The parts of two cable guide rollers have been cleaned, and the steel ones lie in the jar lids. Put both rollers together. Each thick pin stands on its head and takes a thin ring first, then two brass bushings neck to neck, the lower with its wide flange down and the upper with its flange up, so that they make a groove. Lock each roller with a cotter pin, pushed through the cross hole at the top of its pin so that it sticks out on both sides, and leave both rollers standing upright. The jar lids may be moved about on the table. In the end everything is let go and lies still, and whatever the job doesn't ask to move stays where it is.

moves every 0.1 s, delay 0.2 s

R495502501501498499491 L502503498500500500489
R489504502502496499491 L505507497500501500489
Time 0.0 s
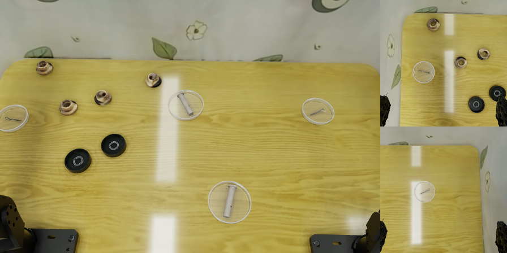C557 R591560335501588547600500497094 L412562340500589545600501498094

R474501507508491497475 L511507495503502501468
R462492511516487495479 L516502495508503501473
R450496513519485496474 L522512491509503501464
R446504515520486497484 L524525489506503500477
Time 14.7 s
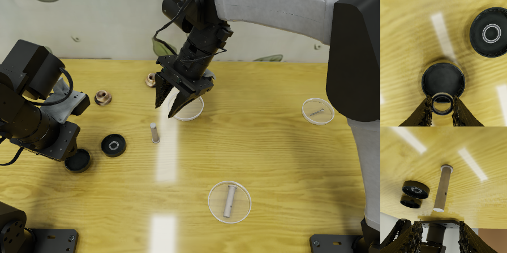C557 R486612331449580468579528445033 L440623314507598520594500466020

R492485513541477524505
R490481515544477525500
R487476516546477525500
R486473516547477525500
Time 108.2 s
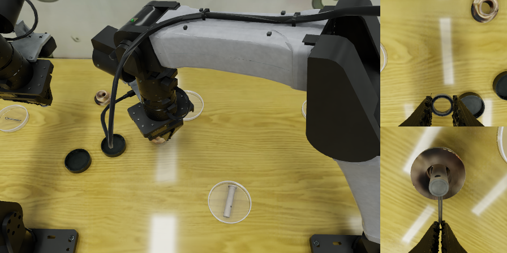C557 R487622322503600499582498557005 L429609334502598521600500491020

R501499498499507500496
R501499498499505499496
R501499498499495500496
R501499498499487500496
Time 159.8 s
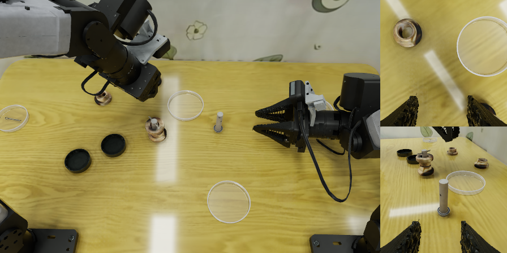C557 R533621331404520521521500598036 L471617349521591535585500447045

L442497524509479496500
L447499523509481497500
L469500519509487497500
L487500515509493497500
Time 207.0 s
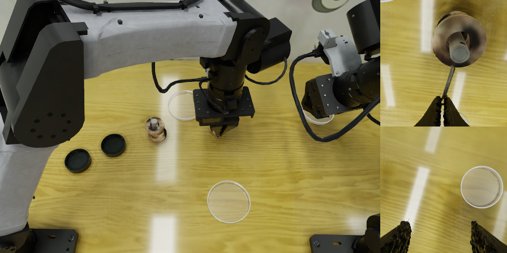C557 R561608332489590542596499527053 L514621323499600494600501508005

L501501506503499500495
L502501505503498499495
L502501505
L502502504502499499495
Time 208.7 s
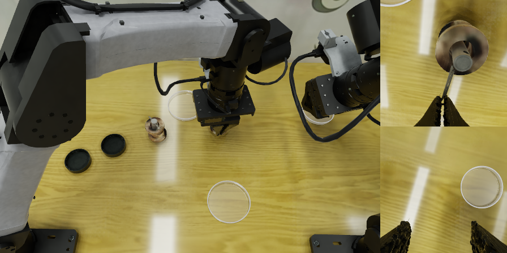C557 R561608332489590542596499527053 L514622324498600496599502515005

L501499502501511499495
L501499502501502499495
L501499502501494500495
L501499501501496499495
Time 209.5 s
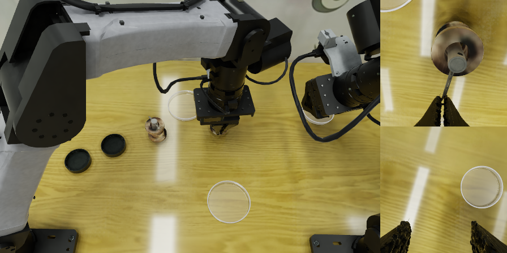C557 R561608332489590542596499527053 L514622324499600497600502509005

hold
L500502501
L500504501
L499504501
L499504501
L499503502
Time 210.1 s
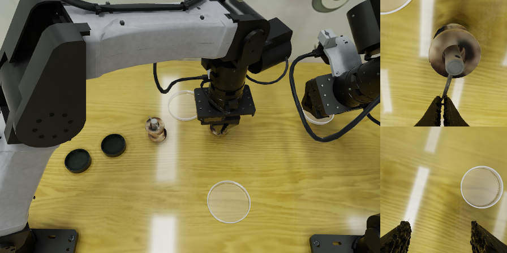C557 R561608332489590542596499527053 L515622325499600498600501509005

L499503503
L499500503
L499497504
L500497504
L500497505
L500499505
L499501505
L498501504
L499500504
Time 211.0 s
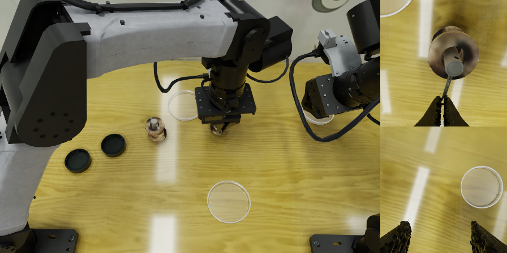C557 R561608332489590542596499527053 L515622326500600498600500510005

L499500503
L499500503
L499500503
L499500503
L499500502
hold
L498500499
L498500498
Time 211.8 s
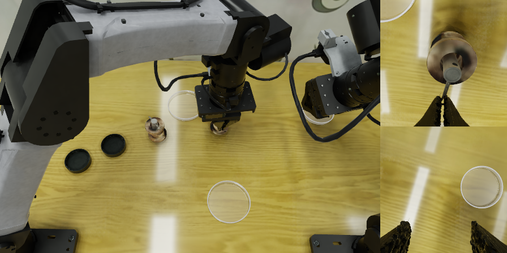C557 R561608332489590542596499527053 L515622327500600499599500511005

L498500499
hold
hold
hold
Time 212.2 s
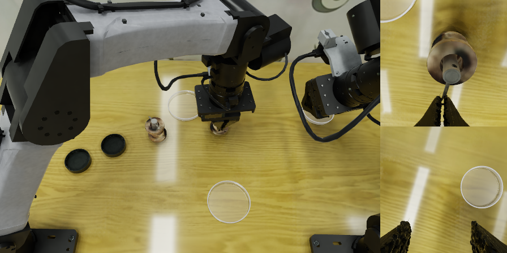C557 R561608332489590542596499527053 L515622327499600498600501510005

L500502501
L501504502
L501504503
L501504503
L501504504
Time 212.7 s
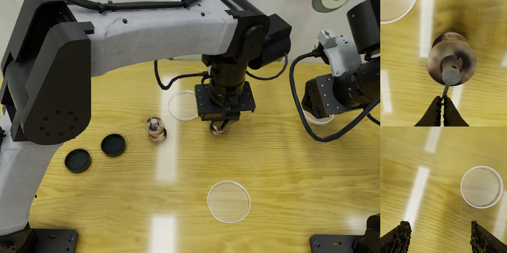C557 R561608332489590542596499527053 L515622327499600498600501510005

L501504504
L501501504
L500498503
L500498503
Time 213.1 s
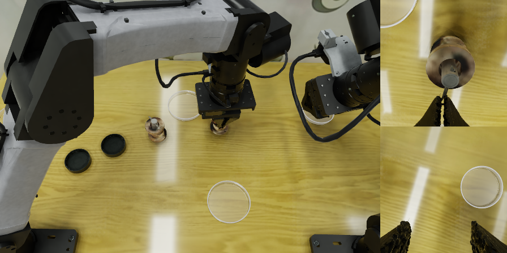C557 R561608332489590542596499527053 L515622328499600498600501510005

L500498502
L501501502
L501504502
L501503502
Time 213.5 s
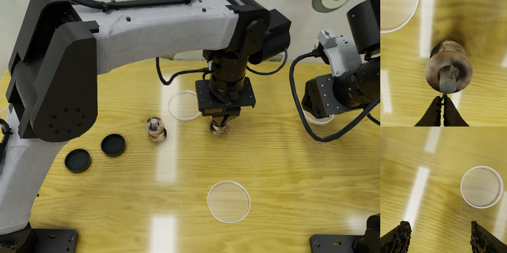C557 R561608332489590542596499527053 L515622329499600498600501510005

L502502503
L502502503
L501502502
L501502501
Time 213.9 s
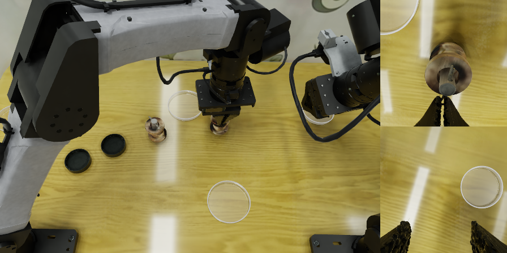C557 R561608332489590542596499527053 L515622330499600498600501510005

L501502500
L501502500
L501502500
L501502500
L501502500
L501502500
L501502500
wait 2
L501502500
L500501500500500500514
L500500500500500500513
L500500500500500500510
L501496501
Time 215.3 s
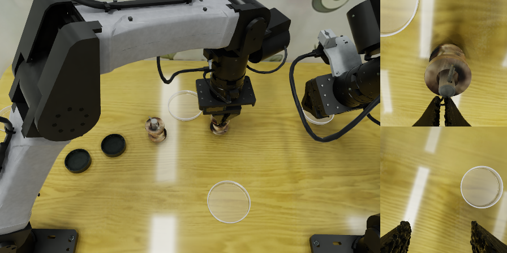C557 R561608332489590542596499527053 L515623330498600497600502510018

L501493501
L501493501
L500490499
L500486497
L499475492501500499506
L498465488501500499506
L497452487
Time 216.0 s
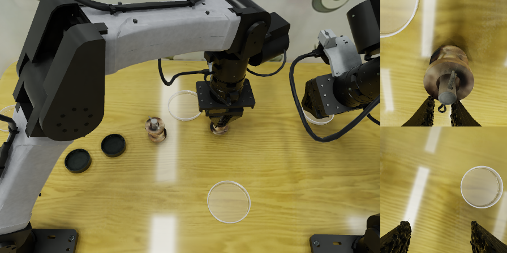C557 R561608332489590542596499527053 L515624330497600497599503510020

L496443487
L496446489
L493455490
L491469489
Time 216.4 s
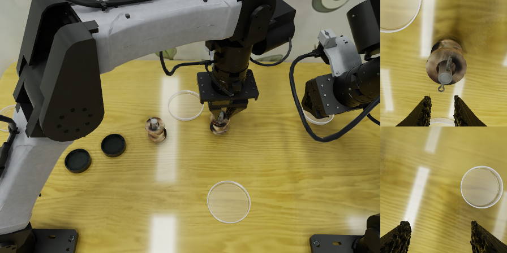C557 R561608332489590542596499527053 L516614330499600498600501509023

L491478489
L493483490
L495484491
L496485492
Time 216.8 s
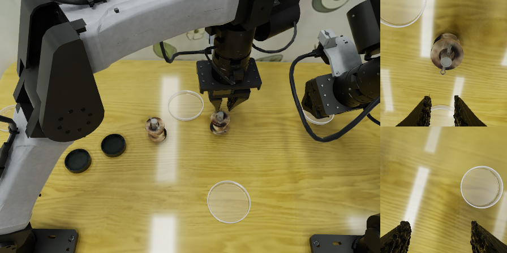C557 R561608332489590542596499527053 L515610330498600498600502509023

L497485493
L498486494
L499487495
L499489497
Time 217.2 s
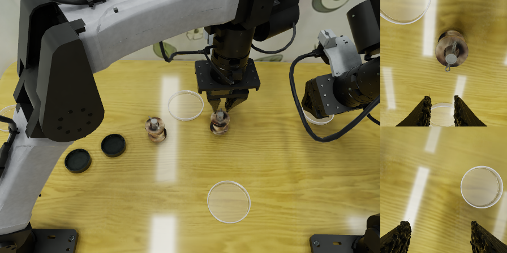C557 R561608332489590542596499527053 L514609329497600497600503509023

L500493498
hold
hold
L501502501
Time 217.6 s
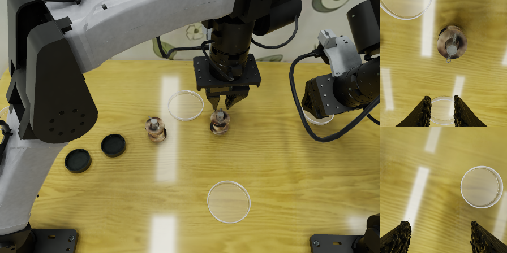C557 R561608332489590542596499527053 L514605328498600498599502510023

L501502501
L501502501
L501502501
L501502501
L501502501
L500503500
L500503500
L500503500
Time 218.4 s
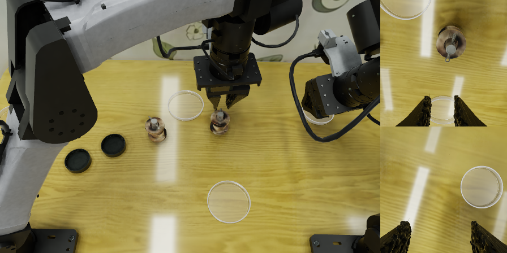C557 R561608332489590542596499527053 L514605328499600498599501510023

L500503500
L500503500
L500503500
L500503500
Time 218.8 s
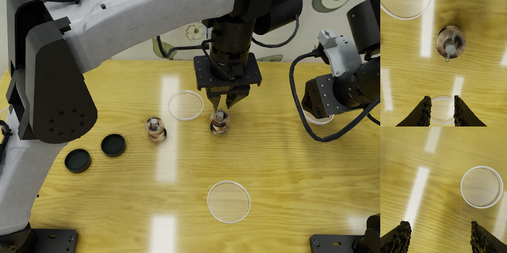C557 R561608332489590542596499527053 L514605328499600498599501510023

L500503500
L500503500
L500503500
L500503500
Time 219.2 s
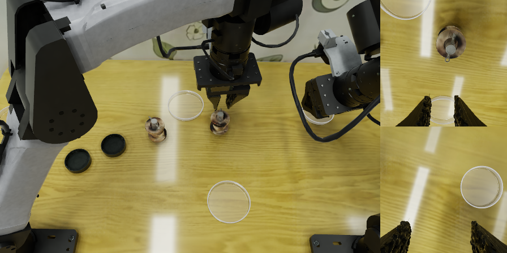C557 R561608332489590542596499527053 L514605328499600498599501510023

L500503500
L500503500
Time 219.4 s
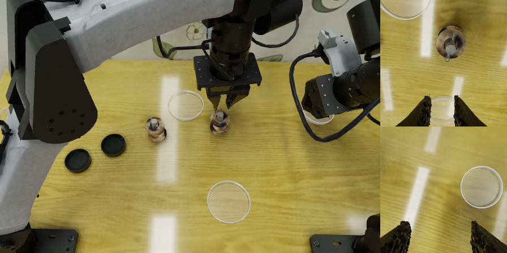C557 R561608332489590542596499527053 L514605328499600498599501510023

done
